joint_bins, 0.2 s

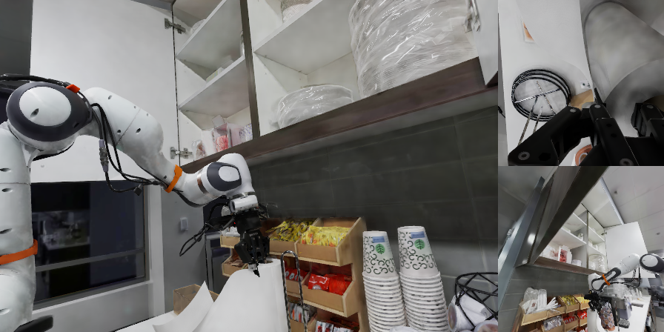R joints -6 -4 0 -123 -15 121 84, 531 -95 262, 2 -21 -98, 99 14 -1, 26. Camera 15 -633 447, 68 72 15, 73 -68 -9

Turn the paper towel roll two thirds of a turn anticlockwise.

128 128 128 128 128 128 128 1
